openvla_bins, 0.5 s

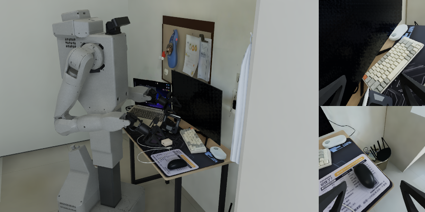R 11 195 1653, 84 55 2, -23 38 -90, 89. L 126 25 2058, 85 49 -18, -47 58 -67, 89. Camera 936, 0 -94 -34

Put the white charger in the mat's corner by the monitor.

158 117 166 145 93 148 223 110 116 149 134 131 150 113
